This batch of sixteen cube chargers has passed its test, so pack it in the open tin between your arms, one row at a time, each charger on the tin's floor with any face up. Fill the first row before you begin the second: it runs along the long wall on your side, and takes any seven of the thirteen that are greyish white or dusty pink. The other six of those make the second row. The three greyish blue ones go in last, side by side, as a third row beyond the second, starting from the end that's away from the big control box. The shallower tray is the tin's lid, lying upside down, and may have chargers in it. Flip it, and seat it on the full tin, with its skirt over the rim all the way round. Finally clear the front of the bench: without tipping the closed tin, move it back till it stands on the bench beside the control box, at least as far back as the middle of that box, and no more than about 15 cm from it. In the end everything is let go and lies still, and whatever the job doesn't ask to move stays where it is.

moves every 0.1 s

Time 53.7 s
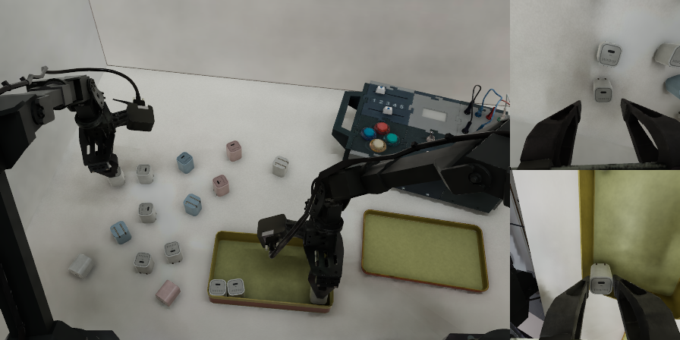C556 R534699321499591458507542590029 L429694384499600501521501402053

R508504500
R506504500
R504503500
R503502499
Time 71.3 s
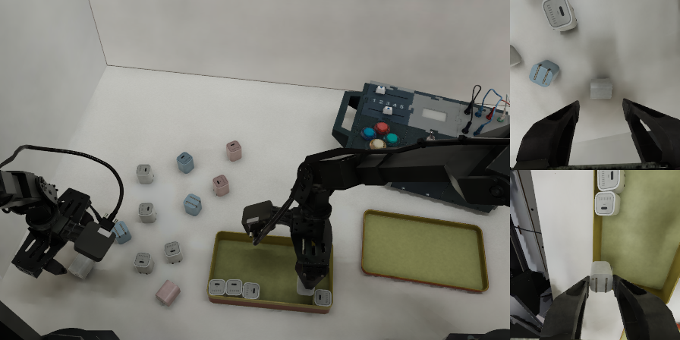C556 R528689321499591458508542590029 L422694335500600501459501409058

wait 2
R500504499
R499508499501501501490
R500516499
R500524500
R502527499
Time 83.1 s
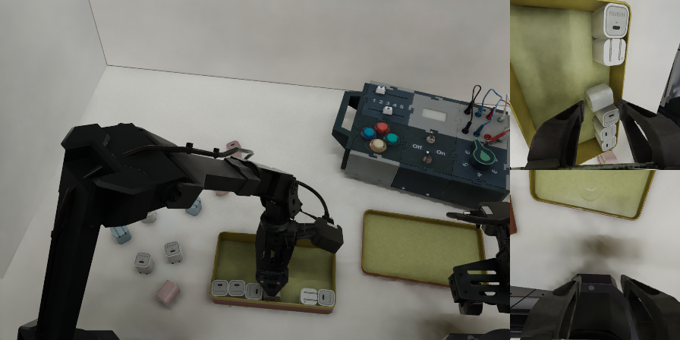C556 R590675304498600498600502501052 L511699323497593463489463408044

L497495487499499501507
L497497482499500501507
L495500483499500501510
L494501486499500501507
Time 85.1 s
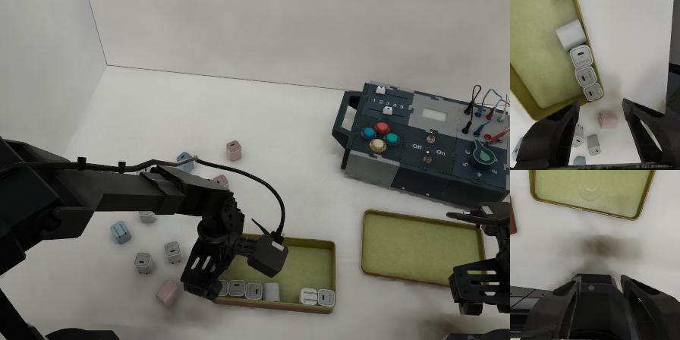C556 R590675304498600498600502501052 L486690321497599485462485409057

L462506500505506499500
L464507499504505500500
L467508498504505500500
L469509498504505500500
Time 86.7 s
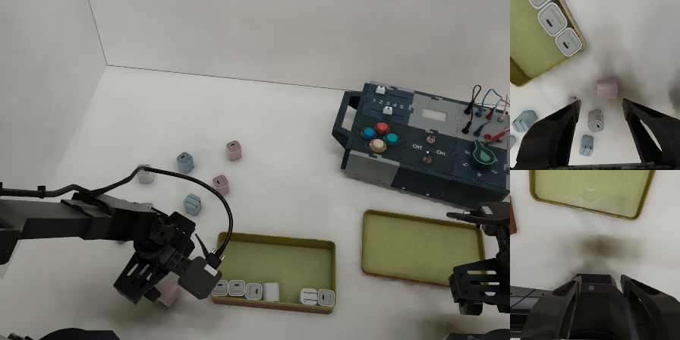C556 R590675304498600498600502501052 L466693324502600504444504417057

L492505493497499502500
L493505493497499502500
L494505494
L496504495
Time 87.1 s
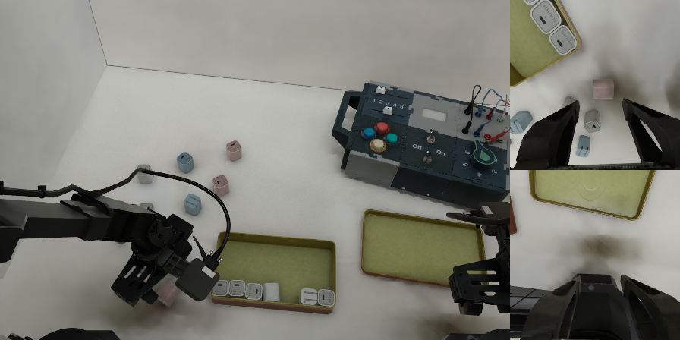C556 R590675304498600498600502501052 L465693323501600502444502417057

L498502498
L499501499
hold
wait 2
L499508498
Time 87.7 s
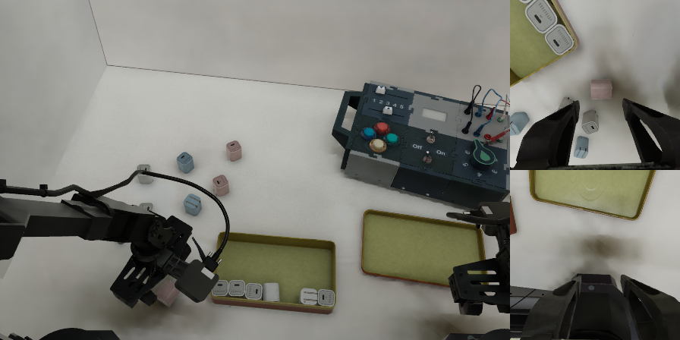C556 R590675304498600498600502501052 L465694322500600501444501417057

L500516498
L500521498501500500495
L500521499501500500495
L500517499500501500494
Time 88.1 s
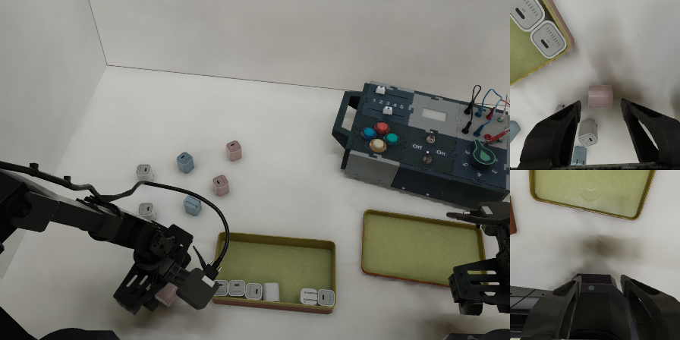C556 R590675304498600498600502501052 L464701322500600501445501417052

L501512500
L501506500500500499495
L501502500
hold
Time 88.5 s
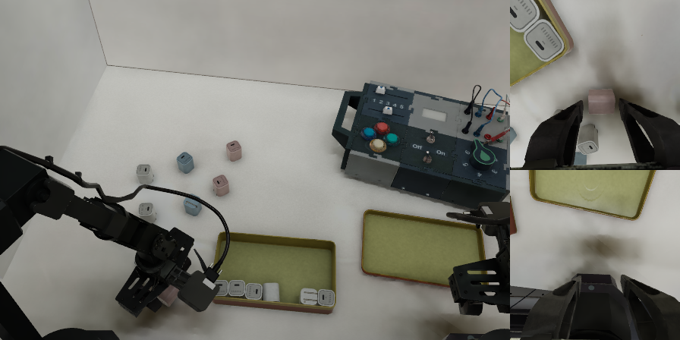C556 R590675304498600498600502501052 L464703322501600501445501417047

hold
hold
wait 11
L500500501500500500493
L500500501500500500493
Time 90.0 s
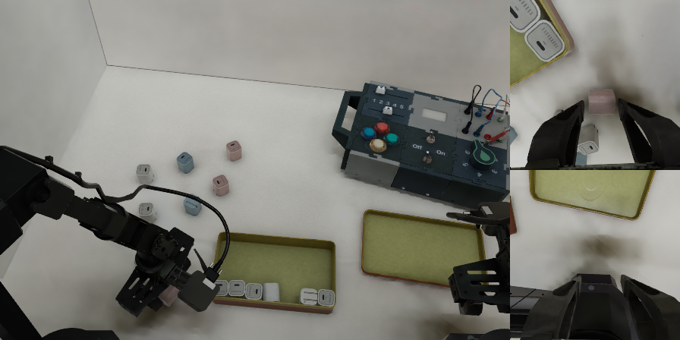C556 R590675304498600498600502501052 L465703322501600501444501417043

hold
hold
hold
hold
L500500499500500500479
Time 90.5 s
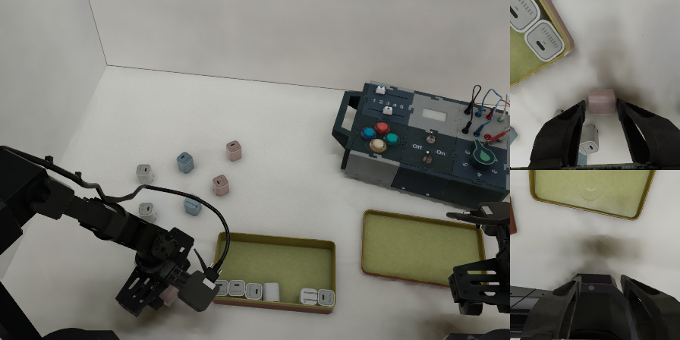C556 R590675304498600498600502501052 L465703322501600501444501417037

L500500499500500500479
L500500500500500500487
L500500500500500500487
L500500500500500500487
hold
L500499501
L500487500
L500474500
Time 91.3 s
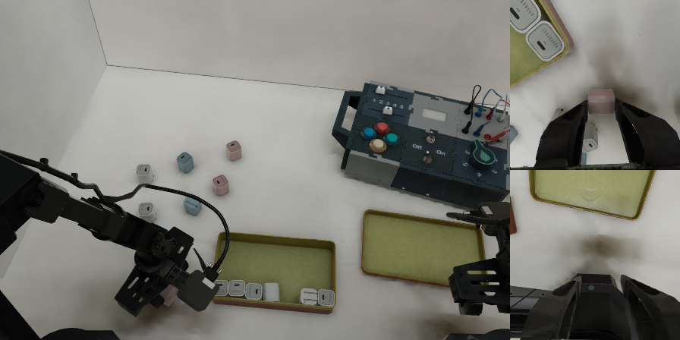C556 R590675304498600498600502501052 L464701321501600500444501417034

L505465500497496501490
L510461501495492502490
L525469505493491503490
L538478505493491503490
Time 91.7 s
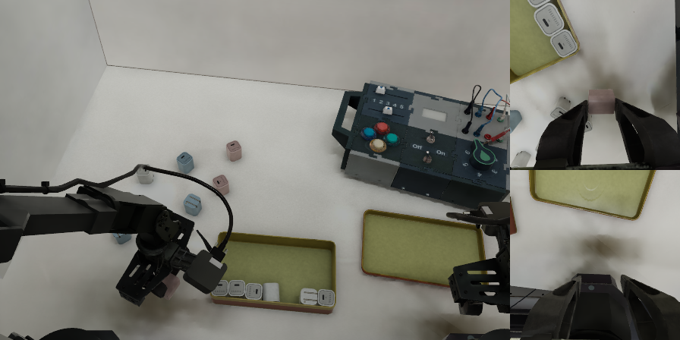C556 R590675304498600498600502501052 L468690321498600493454492412034

L532487504496495501490
L533493503496496501490
L538495504495494501490
L541495504495495501490
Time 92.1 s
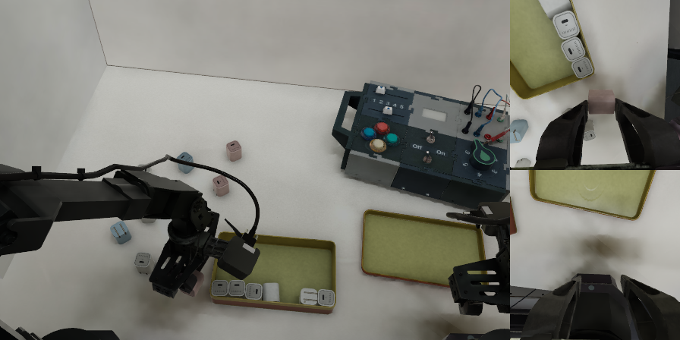C556 R590675304498600498600502501052 L479688321496599486461485409034

L543496503495495501490
L545496504495493501490
L542496503495494501490
L544496503495494501490
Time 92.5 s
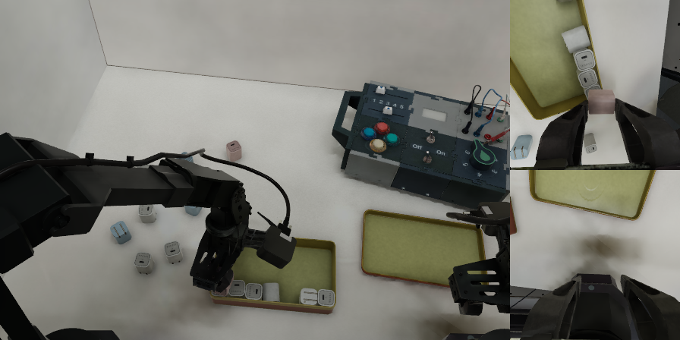C556 R590675304498600498600502501052 L491688321495597478470477407034

L546496503495494501490
L544497502495494500490
L542498502495495500490
L539498503496495500490
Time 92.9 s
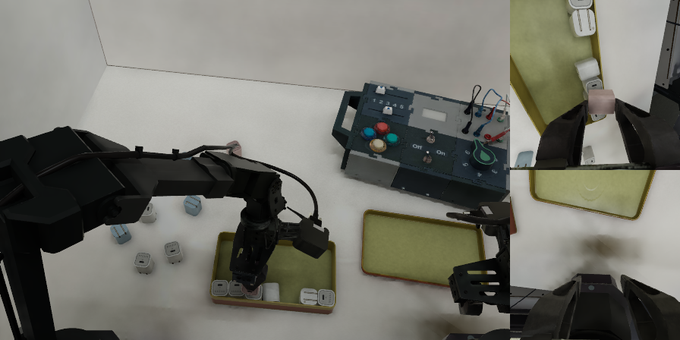C556 R590675304498600498600502501052 L504689322494595470479470407034

L536498502497495500490
L532498501498496499490
L524497501
L521496501498498499490
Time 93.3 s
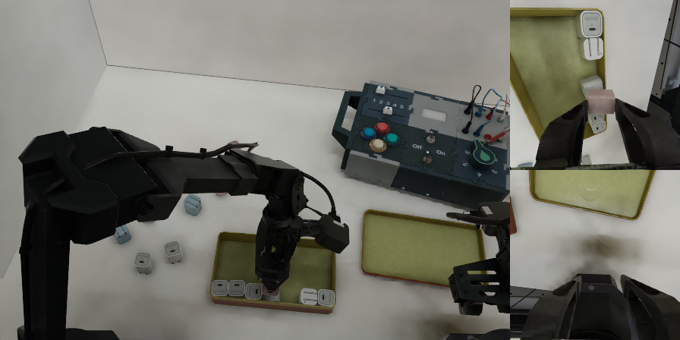C556 R590675304498600498600502501052 L511690322494594466484466407034

L520495501498498499490
L519495501498498499490
L518495501499498499490
L518495501499498499490
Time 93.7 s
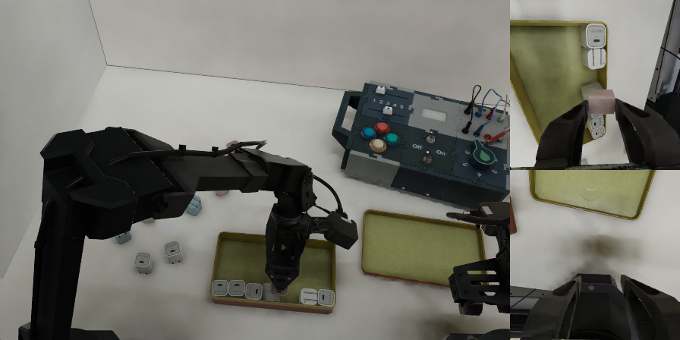C556 R590675304498600498600502501052 L515690322494593463488463408034

L518495501499498499490
L517495501499498499490
L515495501
L512494500
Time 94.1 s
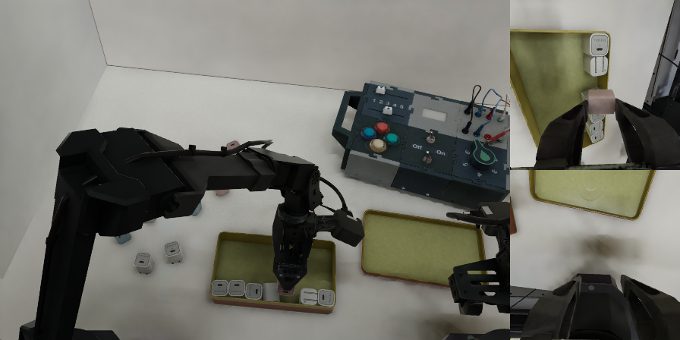C556 R590675304498600498600502501052 L517691322494592461491460409034

L510493500501501497490
L509493501501501497490
L509493501501501497490
L509493501
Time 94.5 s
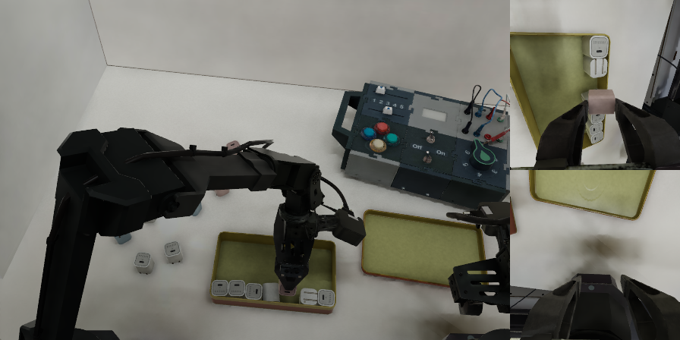C556 R590675304498600498600502501052 L518691322495592461491460409034

L507494501
L505495501
L503496501
L502496501
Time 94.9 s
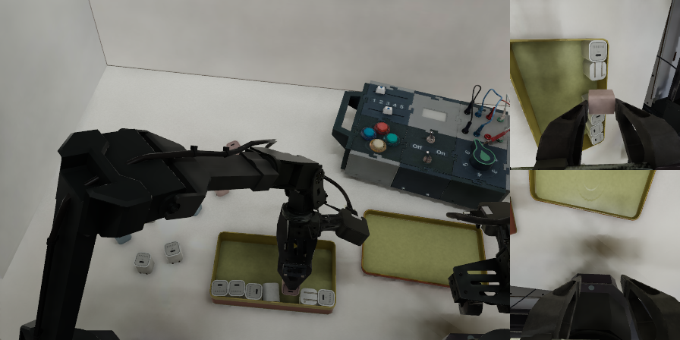C556 R590675304498600497600502501052 L519690322496592461490461409034

L502497501
L501497501
hold
hold
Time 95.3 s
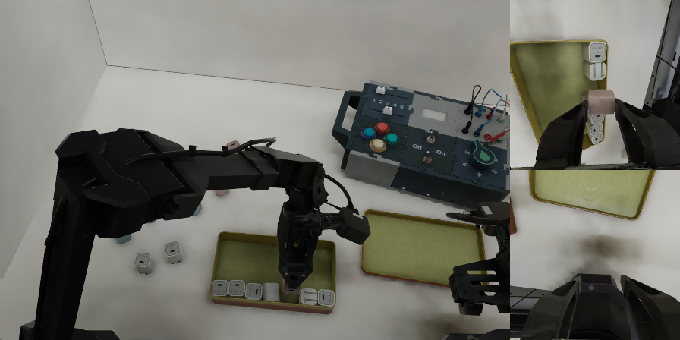C556 R590675304498600497600502501052 L520689322496592461490461408034

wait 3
L501504500
L502508499
L501515499
L500522499
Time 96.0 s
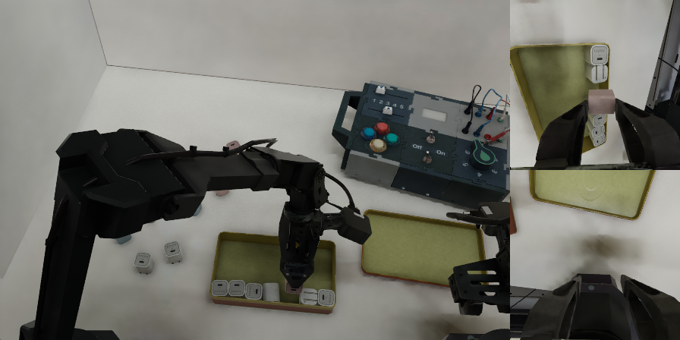C556 R590675304498600497600502501052 L521691323498593462489462408034

L498523498
L497521497
L497519497
L496518497
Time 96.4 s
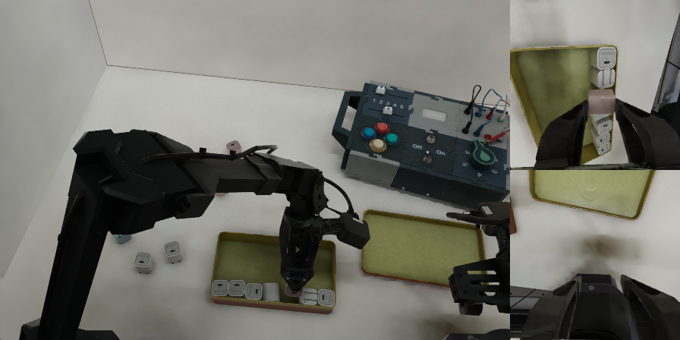C556 R590675304498600497600502501052 L521695323498593463489463408034

L496517497
L496515496
L496516496
L495516496
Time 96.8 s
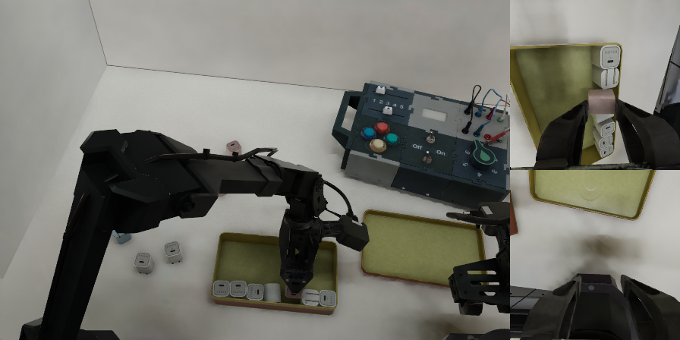C556 R590675304498600497600502501052 L521697323498593463488463408034

L496516496
L495516496499499503490
L495516497499499503490
L495516496499499503490
L495516496499499503490
L495516497499499503490
L495515496499499503490
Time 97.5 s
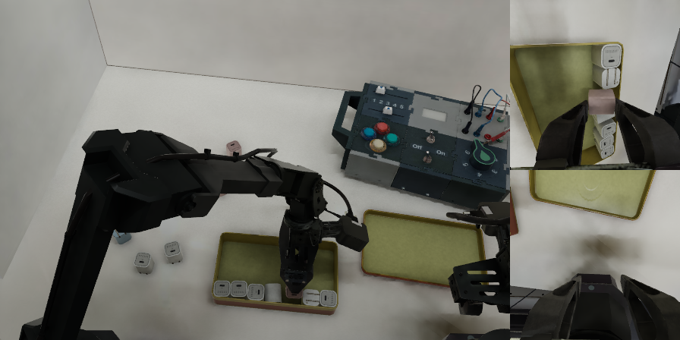C556 R590675304498600497600502501052 L521697323498593463488463408034

L495514496499499503490
L495514496499500503490
L495514496499500503490
L495514496499500503490
L495513496499499503490
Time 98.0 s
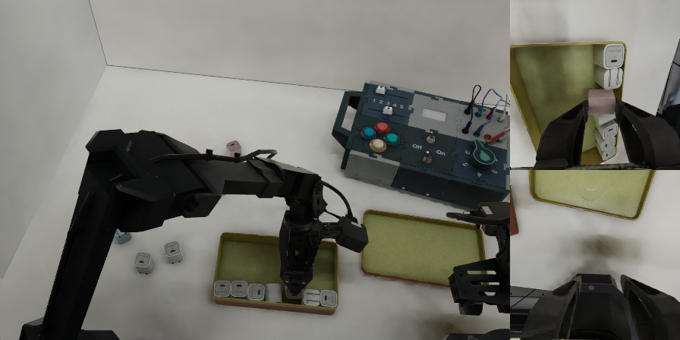C556 R590675304498600497600502501052 L521699323498593463488463408034

L495511496499499503490
L496506497
L496503497
L497501498
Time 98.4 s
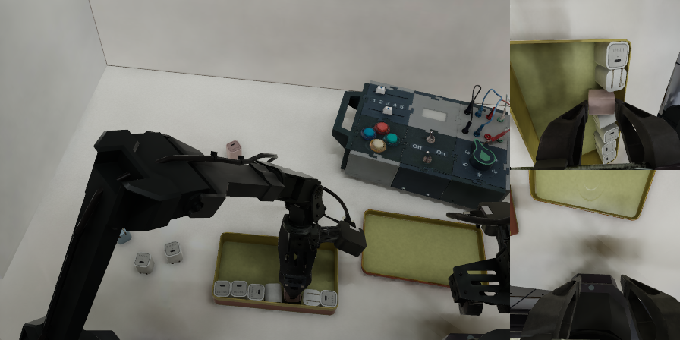C556 R590675304498600497600502501052 L520701322497593462490462408034

L498501498
hold
hold
L500500499500500500514
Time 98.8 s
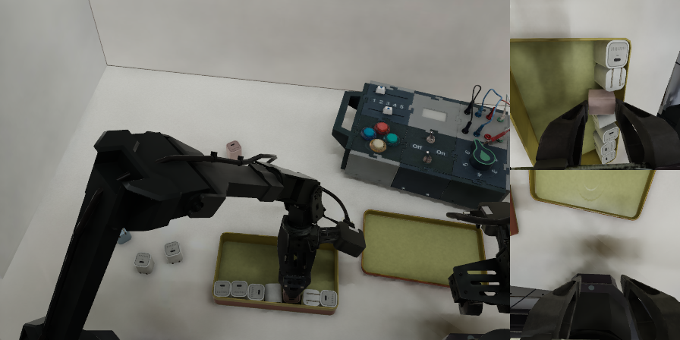C556 R590675304498600497600502501052 L520701322496593462490462408035

L500500500500500500512
L501495497500501500508
L502489495
L502490489500500500507
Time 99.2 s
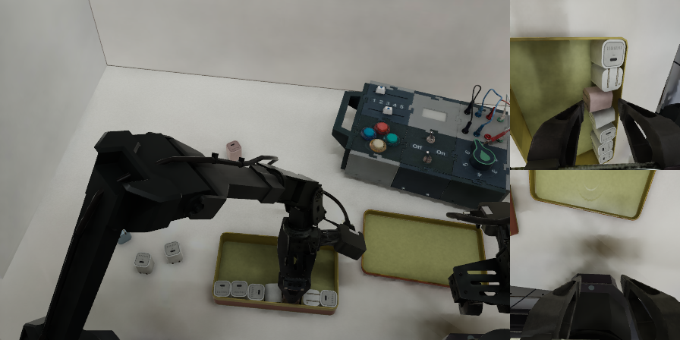C556 R590675304498600497600502501052 L520701320495592461490461408046

L502491486500500499507
L502493488501500498511
L501494491501500498507
L500495497
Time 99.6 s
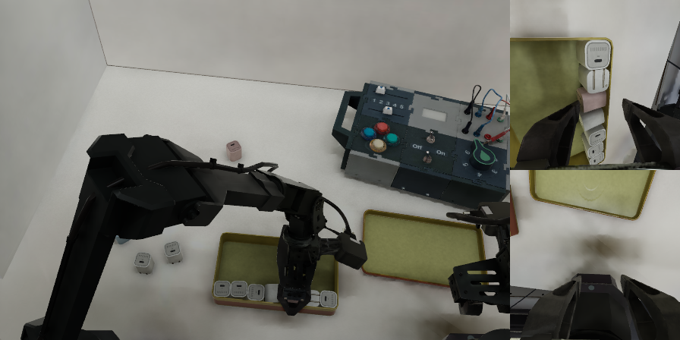C556 R590675304498600497600502501052 L519700316495592461490461409057

L500495501
L501494503501500498508
L501494504501500498508
L502479505501500498505
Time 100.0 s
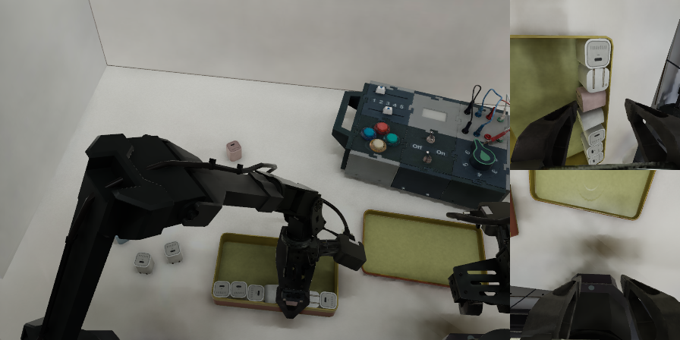C556 R590675304498600497600502501052 L519699316495592461490460409064

L503463506
L492468510504500498500
L481483513508500497500
L469493515508500498487
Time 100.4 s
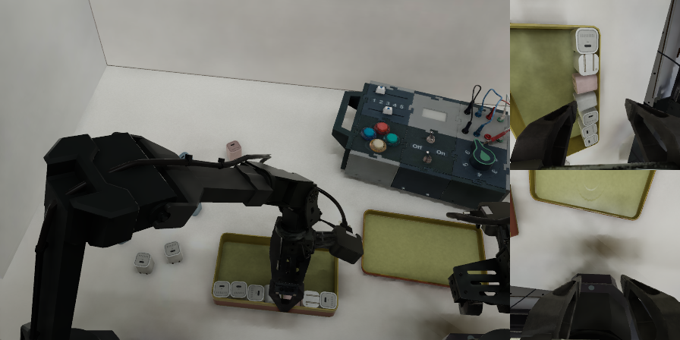C556 R590675304498600497600502501052 L515692317495593465488464407062

L462496516508500498487
L466496516507500498492
L465496515507500498500
L463497515507500498500
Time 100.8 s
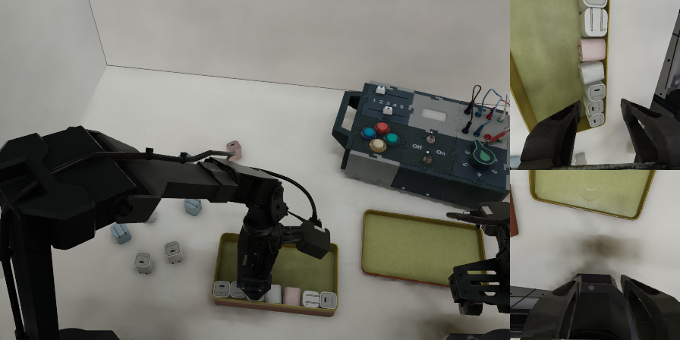C556 R590675304498600497600502501052 L502692321495596472487472405052

L465497514506500498500
L464498514506499498500
L461498514507500498500
L465498514507500498500
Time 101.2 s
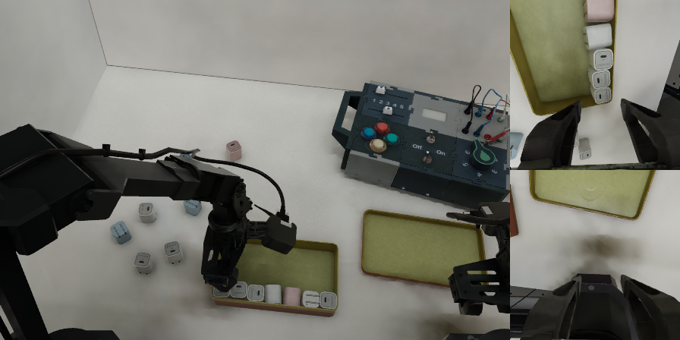C556 R590675304498600497600502501052 L490691325497598479486478403052

L464498514507500499500
L462499513506500499500
L464499513506500499500
L463500513506499499500
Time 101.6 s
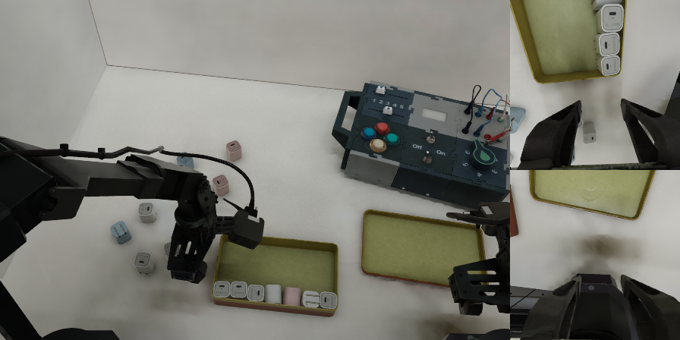C556 R590675304498600497600502501052 L477691328498599485485485402052

L461500513507500499500
L464501512506500499500
L465502511506499499500
L468504510505500500500
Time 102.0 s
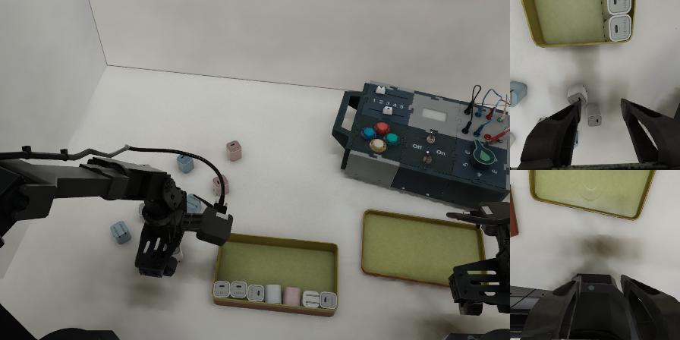C556 R590675304498600497600502501052 L465692332499600492484492402052

L470504509504500500500
L476504508504499500500
L482503505
L485503504502499500500
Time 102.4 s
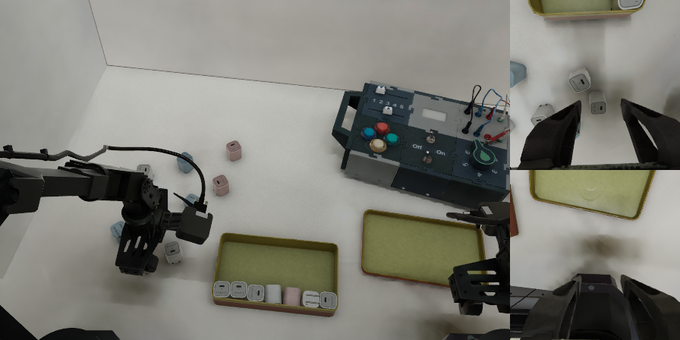C556 R590675304498600497600502501052 L458693334499600496484496401052

L486502504503500499500
L487502503
L488502503503499500500
L489502503
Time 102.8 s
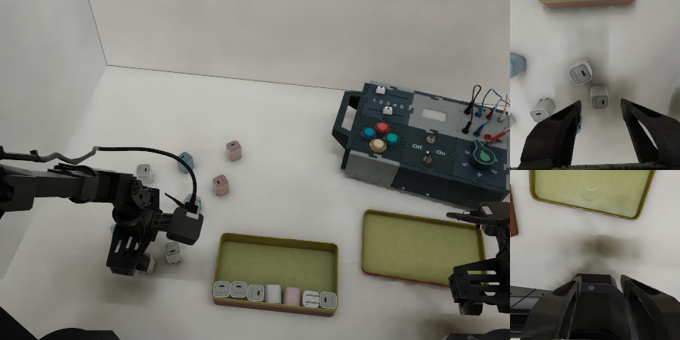C556 R590675304498600497600502501052 L455694335500600499483499401052

L489502503502500500500
L488502503502500500500
L491501502
L494501501
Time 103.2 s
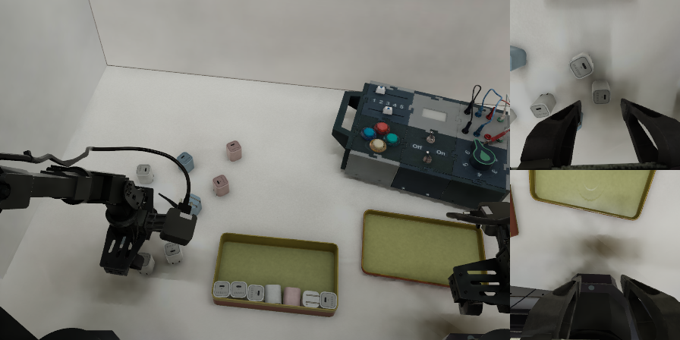C556 R590675304498600497600502501052 L453694336500600501483501402052

L496501500
L497500500
L497500501
L497501501
L497501500
